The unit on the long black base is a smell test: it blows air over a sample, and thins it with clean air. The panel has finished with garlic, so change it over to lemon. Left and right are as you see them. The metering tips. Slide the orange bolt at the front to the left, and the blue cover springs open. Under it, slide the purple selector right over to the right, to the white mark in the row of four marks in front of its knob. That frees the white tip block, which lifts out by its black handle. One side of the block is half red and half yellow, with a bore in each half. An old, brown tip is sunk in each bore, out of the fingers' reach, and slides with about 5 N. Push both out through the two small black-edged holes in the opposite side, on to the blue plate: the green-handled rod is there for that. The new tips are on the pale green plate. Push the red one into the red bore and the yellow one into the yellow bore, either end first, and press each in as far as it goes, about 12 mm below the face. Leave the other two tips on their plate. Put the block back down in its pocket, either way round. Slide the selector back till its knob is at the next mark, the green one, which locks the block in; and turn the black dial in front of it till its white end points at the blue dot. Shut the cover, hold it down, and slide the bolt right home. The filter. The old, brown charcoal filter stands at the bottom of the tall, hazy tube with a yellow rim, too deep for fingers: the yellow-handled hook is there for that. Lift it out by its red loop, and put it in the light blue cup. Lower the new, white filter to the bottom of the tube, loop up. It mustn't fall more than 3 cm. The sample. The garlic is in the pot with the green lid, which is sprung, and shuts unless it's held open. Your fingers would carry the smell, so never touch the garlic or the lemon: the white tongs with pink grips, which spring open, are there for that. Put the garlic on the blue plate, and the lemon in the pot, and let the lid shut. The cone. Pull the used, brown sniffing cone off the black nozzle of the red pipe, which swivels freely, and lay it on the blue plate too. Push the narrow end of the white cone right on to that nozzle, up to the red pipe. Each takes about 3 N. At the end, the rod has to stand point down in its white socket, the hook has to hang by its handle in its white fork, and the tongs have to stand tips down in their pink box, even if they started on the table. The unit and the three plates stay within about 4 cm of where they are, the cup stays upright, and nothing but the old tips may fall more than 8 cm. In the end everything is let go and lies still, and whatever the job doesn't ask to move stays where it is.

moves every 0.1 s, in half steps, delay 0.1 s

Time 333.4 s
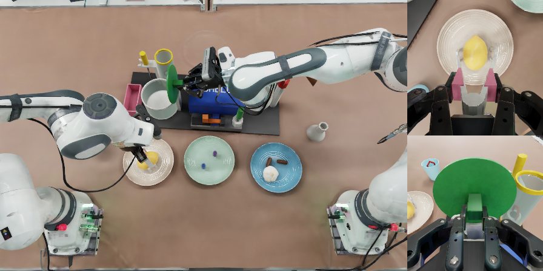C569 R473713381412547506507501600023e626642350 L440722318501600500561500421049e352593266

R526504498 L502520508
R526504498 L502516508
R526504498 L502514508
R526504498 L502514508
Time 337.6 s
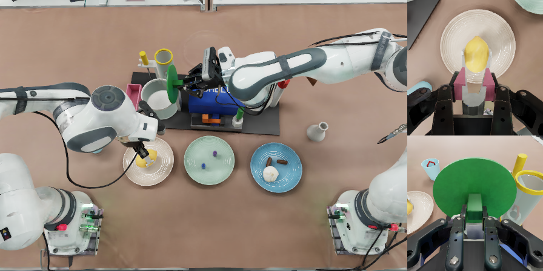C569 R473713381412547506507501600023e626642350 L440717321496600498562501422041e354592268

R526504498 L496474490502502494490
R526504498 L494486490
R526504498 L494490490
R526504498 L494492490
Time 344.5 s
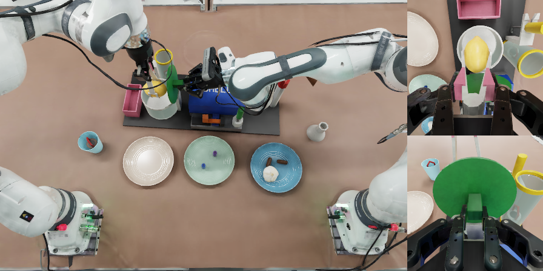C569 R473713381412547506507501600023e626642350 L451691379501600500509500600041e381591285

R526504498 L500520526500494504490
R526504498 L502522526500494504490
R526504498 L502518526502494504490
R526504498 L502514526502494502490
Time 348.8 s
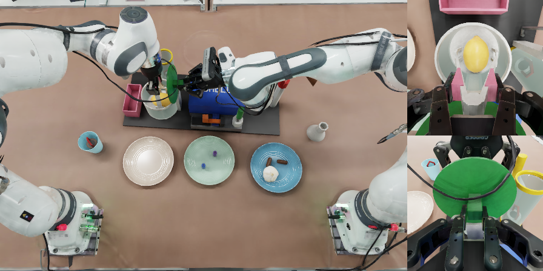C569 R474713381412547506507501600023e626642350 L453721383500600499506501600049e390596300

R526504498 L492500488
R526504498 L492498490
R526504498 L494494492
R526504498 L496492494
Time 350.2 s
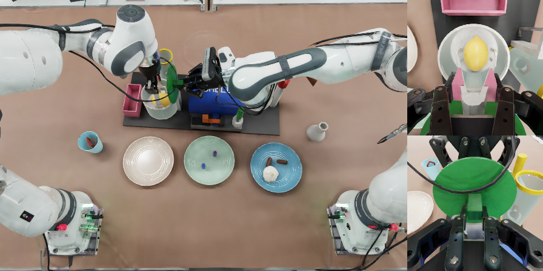C569 R474713381412547506507501600023e626642350 L452713383501600501506499600049e387594295

R526504498 L500388494
R526504498 L494388496
R526504498 L490390496
R526504498 L486398496
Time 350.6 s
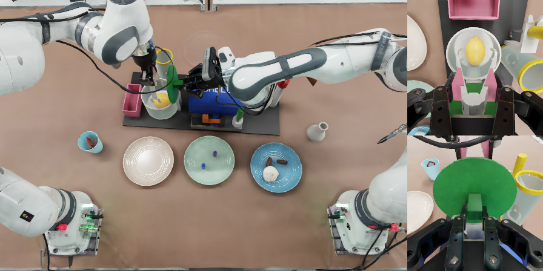C569 R474713381412547506507501600023e626642350 L450700383500600502505498600049e384593289

R526504498 L464426496
R526504498 L442454497
R514504498500498496490 L422480497494504500500
R502502500500498494490 L410496495494506498500
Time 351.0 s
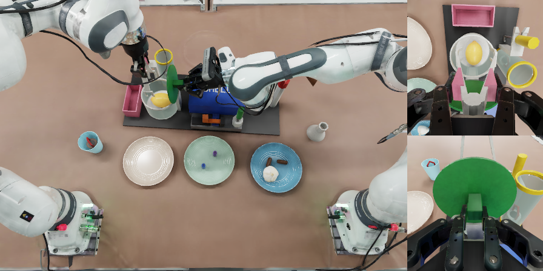C569 R474713381412547506507501600023e626641350 L442691385499600502504498600049e380591285

R490500500500498490490 L404502491494506498500
R478500500500498486490 L404502487496506498500
R468498502500498480490 L412508487498506498500
R460498502498500476490 L422516487498506496500
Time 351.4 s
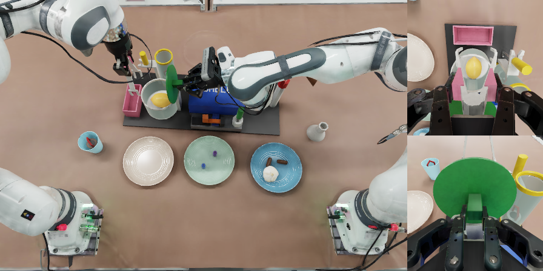C569 R471712381413549506506499600023e622638347 L428693385498600500503500600049e377591282

R456502502496500472490 L446534490500506496500
R456504502496502472490 L466548490500506496500
R458508502496502472490 L486556492500506496500
R460512502496502472490 L496558492500506498500
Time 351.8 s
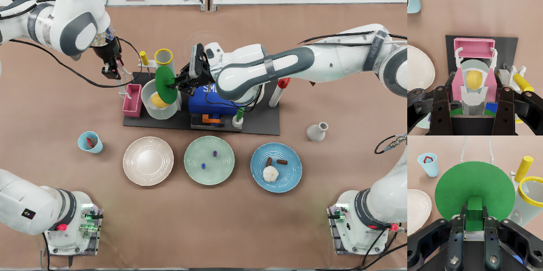C569 R465712382419559506507499600023e610630339 L422700384499600501503499600049e376591281

R460516502496500472490 L500556496498506498500
R458518502496500474490 L502558500498506498500
R458524502496502472490 L504542504498506498500
R456528502496502472490 L504528506498506498500
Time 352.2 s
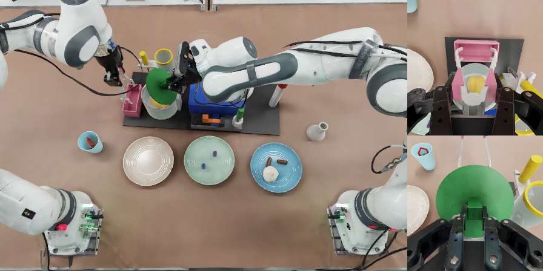C569 R460714382426567505506499600023e599626331 L422707383499600501504499600049e376591282

R458534502496502472490 L504512508498506498500
R460536502496500474490 L504504508498506498500
R470530502496500480490 L504500508
R472530502496500482490 L502500506
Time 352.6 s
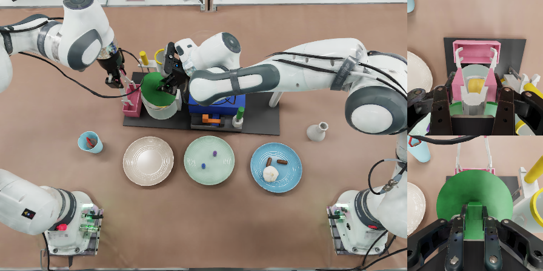C569 R455717383436577505507499600023e589627324 L422708383499600501505500600049e377591283

R472532502496500486490 L502500506
R472534502496500486490 L502500506
R474532502496500488490 L502500506
R476534500498500490490 L502500506
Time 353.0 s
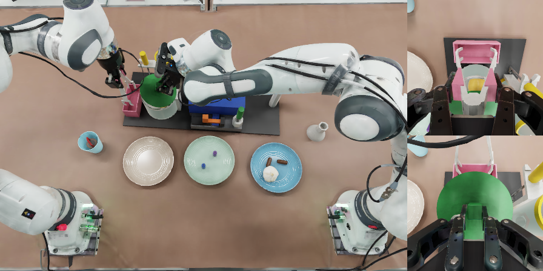C569 R453719383440580504506499600023e586629322 L422708383499600501505500600049e377591283

R476534500498500490490 L504500506
R478534500498502488490 L506500506
R480532500498500488490 L508500504
R482528500498500490490 L510498504
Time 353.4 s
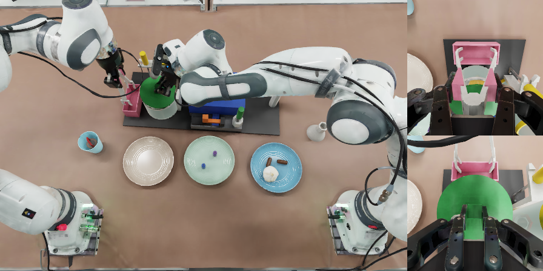C569 R451722383443582504507499600023e583632322 L421709383499600500506500600049e377591284

R486524500498500494490 L510498504
R488518500 L510498504
R490516500 L510498504
R490514500 L510498504
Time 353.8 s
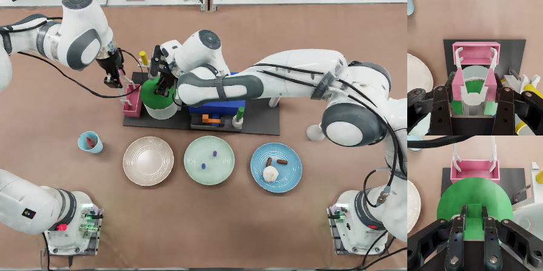C569 R451723383444583504506499600023e582633322 L421709384499600500506500600049e377591284

R492512500 L510498504
R492512500 L508498502
R492510500 L504500500
R492510500
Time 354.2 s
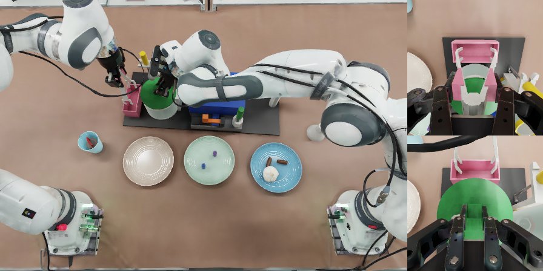C569 R450724383444583504506500600023e582634322 L422708384500600500506500600049e377591284

R492510500
R492510500
R494510500
R494508500
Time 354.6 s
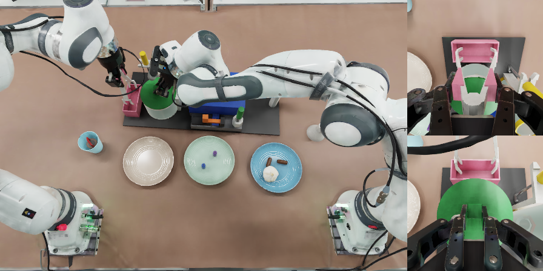C569 R450724383445583504506499600023e582634322 L422709384500600500506500600049e377591285

R494506500
R494506500
R494506500
R494506500498500498528 L498504496
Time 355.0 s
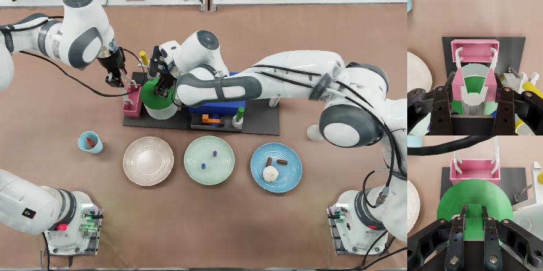C569 R450724383445584504506499600023e581634322 L422709384500600500506500600049e377591285

R494504500498500498528 L496512494
R514482498498502498528 L496518494
R536458498500502496520 L496524492
R546446500500502496507 L498524494
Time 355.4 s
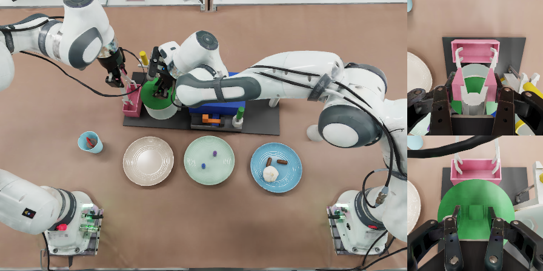C569 R450724383445583504507500600051e582633321 L422710384500600499506501600049e378591285

R572438499498504492500 L498528494
R598438493496506488500 L498530496
R620446487494508484500 L498538496
R634450483494508482500 L498544496
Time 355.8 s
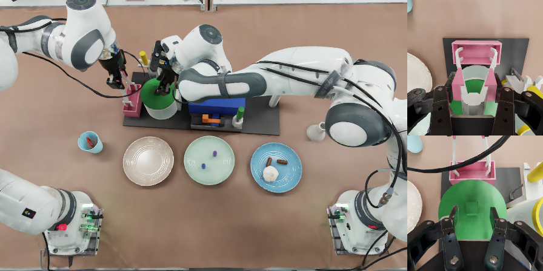C569 R456717384447585505510501599051e586627320 L422713384499600498506502600049e378592287

R640454479492510480500 L498550496
R640456477492510480500 L498552496
R640458477492510480500 L498552496
R638458477492510480500 L498550496
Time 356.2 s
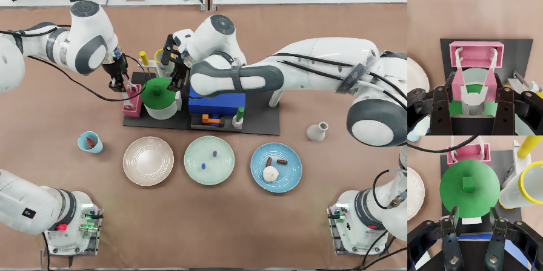C569 R470712384454589505515503599051e592618316 L422719384499600498506502600049e380592290

R638460477494510482500 L498536496
R636458477494512482500 L498522496
R636460477494512482500 L498512496
R636458477494512480500 L498506496
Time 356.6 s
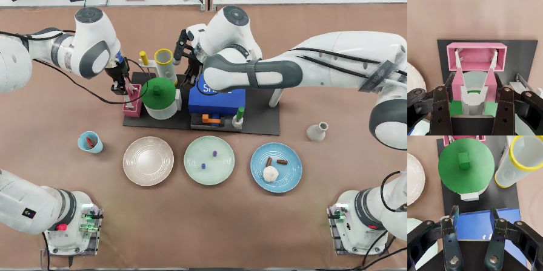C569 R482708384460591505520504598051e598611312 L422723384499600498506502600049e381593292

R636458477494510480500 L498504496
R636458477494510482500 L498504496
R636460477494510482500 L498504494
R636460479494512482500 L498504494
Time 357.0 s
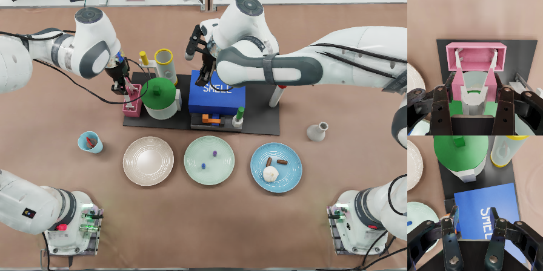C569 R496704383467594504525505597051e604605308 L422723384500600499506501600049e381593292

R636460477494512482500 L498504492
R630460477494510484500 L498502492
R604468477496508488500 L498502492
R596472477498506488500 L498502492
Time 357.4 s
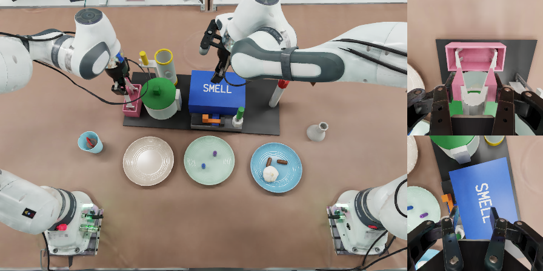C569 R510699383474597502531506595051e610600303 L422723384500600499506501600049e381593292

R588476477498506488500 L498502492
R586478477498506488500 L498502492
R578478479496506490500 L496500492
R574478479498506492500 L496500492
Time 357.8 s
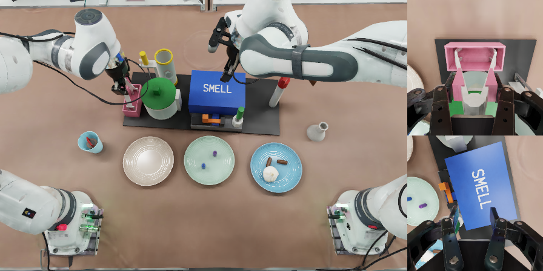C569 R517697383478598502533505594051e613598301 L422723384500600500506500600049e381593292

R568480481498504494500 L496500492
R562482481498504494500 L496500492
R560482479498502494500 L496500492
R558482479498502494500 L496500492
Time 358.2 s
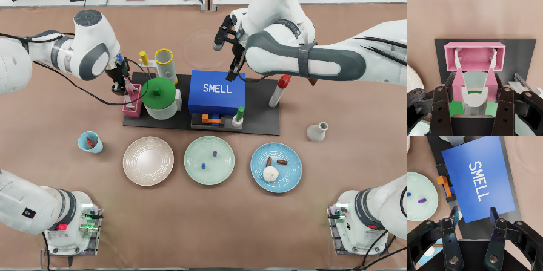C569 R521696383480598502535506593051e615597299 L422723384500600500506500600049e380593292

R558482479498502494500 L496500492
R556482480498504494500 L498500494
R550484480 L498500494
R544486480 L498500496
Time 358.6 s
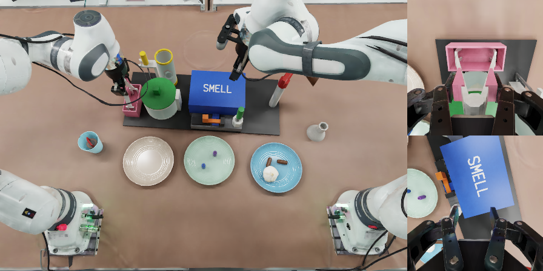C569 R524695382481598501536506593051e616597298 L422723384500600500506500600049e380593291

R540488480
R538490480
R534490482
R524490486
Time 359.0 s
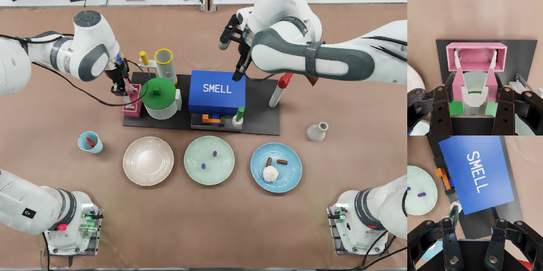C569 R527695381483599501537506593051e617596296 L422723384500600500506500600049e380593291

R514492490
R504496496
hold
R494504504
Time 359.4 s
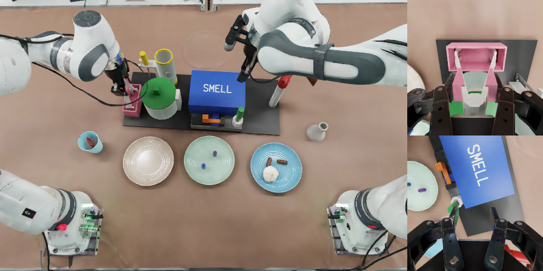C569 R530693379483599501537505593051e619594294 L422723384500600500506500600049e380593291

R492504506
R492504506
R490502506
R490502506
R490502506
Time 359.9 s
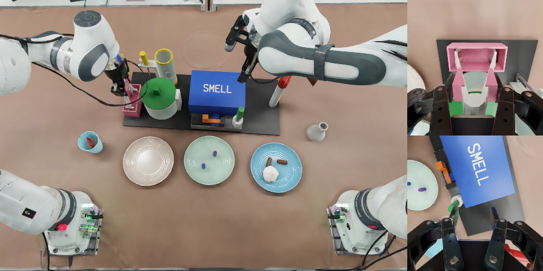C569 R530693379483599501537505593051e620594294 L422723383500600500506500600049e380593291

R490502506
R490502506
R490502506
R490502506
R490502506
R490502508
R492502508
R492502508
R492502508
R492502508
R492502508 L502500502500500500527
R492504508 L502500502500500500527
R494504506 L502500502500500500527
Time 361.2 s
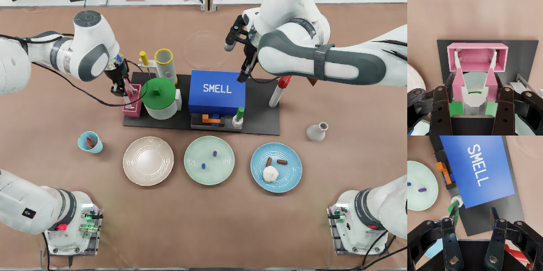C569 R529693379483599501537505593051e619594294 L421723382500600499506501600066e380593291

R496506504 L502498506502500500516
R496504504 L502498508504500500505
R498504502 L502498510
R498502502 L502498510
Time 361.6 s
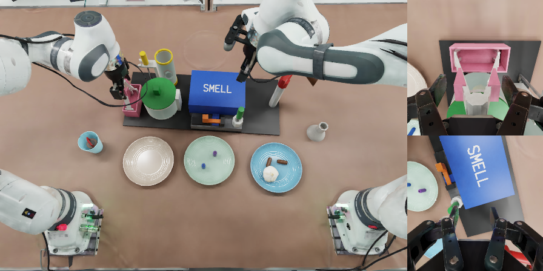C569 R529693380483599501537505593051e619595294 L422723383500600499506501600076e380592291

L502498510
L502498510
L502498510
L502498510
L502498510
L500468508
L500438506
L500420504
L506402500502504502470
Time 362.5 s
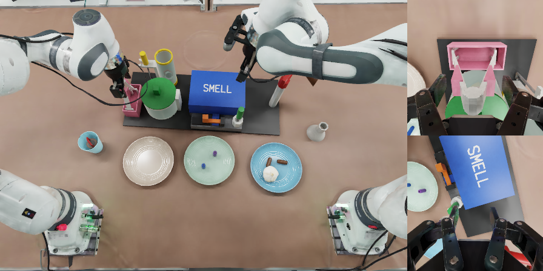C569 R529694380483599501537505593051e619595295 L422717384500600501507499600076e379592288

L512394496502510504470
L518398494504512504470
L538424490508526508484
L556448488512538510500
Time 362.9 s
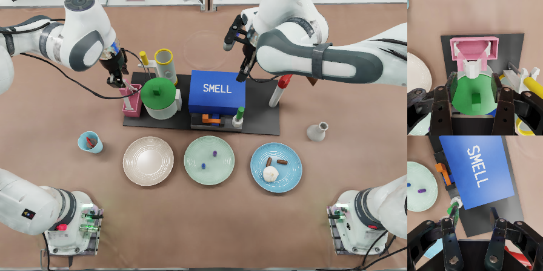C569 R529694380483599501537505593051e619595295 L425705384500600504511496599046e377591282

L572472485514548512500
L582482485516552512500
L584486491518552512500
L582486495520552512500
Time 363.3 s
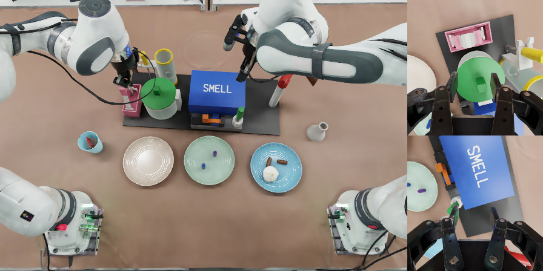C569 R529694380483599501537505593051e619595295 L439701380496599514538488592046e377590279

L580486497520554512500
L580488497520554512500
L582490497518554510500
L584494497518554512500
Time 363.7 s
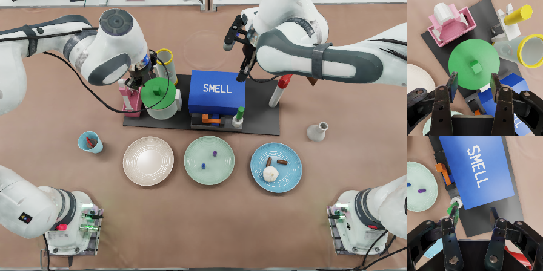C569 R529694380483599501537505593051e619595295 L449699379496597525558482579046e379590278

L584496497518554512500
L586498499520552512500
R522494500500502498505 L590500499518552512500
R546488500500506496505 L590500499518552512500
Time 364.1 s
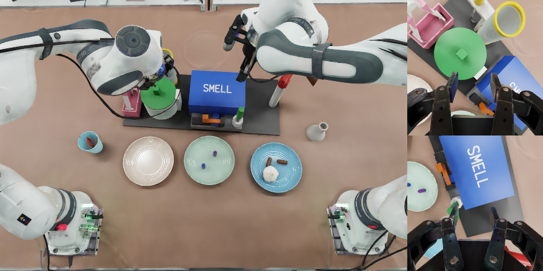C569 R529694380483599501537505593051e619595295 L461697377499593536578478559046e380591278

R572482501500508492500 L592498501518554512500
R594476497498512490500 L594496503518554512500
R608470491498512488500 L596494505518552512500
R614468485500514486500 L598494505518552512500
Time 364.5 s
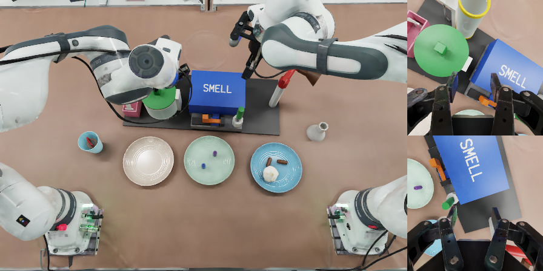C569 R537692383486599500541506591056e621594294 L473695374505589545591478534046e382591279

R616468481500514486500 L602494505518552512500
R616470479500516486500 L602496505518552512500
R614470479500516486500 L602496505518552512500
R614472479500518486500 L602496505518552512500
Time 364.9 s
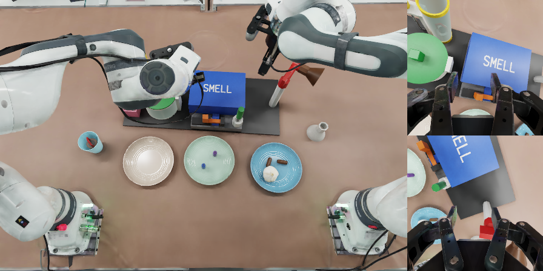C569 R551688384491600500545504589056e625592289 L486693373513585552598481507046e386592282

R614476483500518488500 L604496507520552512500
R612480487500518488500 L604496507520552512500
R610490495500516490500 L606496505520552512500
R608500503500516490500 L606496505518552512500
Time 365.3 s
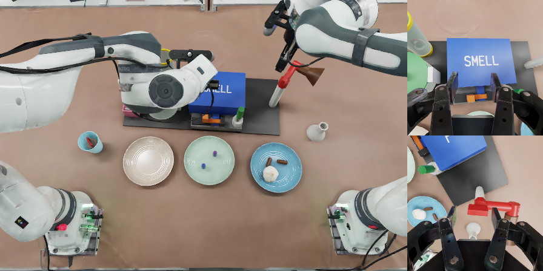C569 R565685385496600500551502586056e629591286 L499692371523580556597487479046e389593285

R600512513500512492500 L610496505518550512500
R594520519500508494500 L614496507518550512500
R586528527500504496500 L618498511516542510500
R580534535 L620500513512536508500
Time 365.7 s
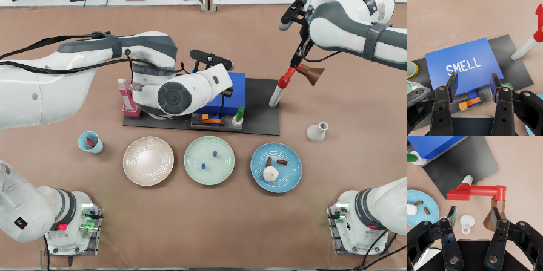C569 R579688390499600499555501583056e631591286 L514690369533576557589496454046e395595290

R568544541 L622504519510526506500
R560554543 L624506523506520504500
R544564534 L624508527504512502500
R532568526 L622510531502506502500
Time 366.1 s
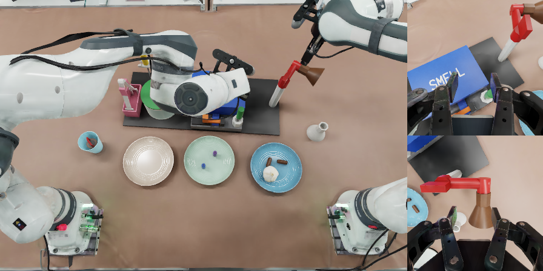C569 R587694396499600499556501583056e631592289 L529690369538574555583499445046e402600296

R520566514 L622510533
R512562506 L622510533
R508558500 L622510533
R508556498 L622512533
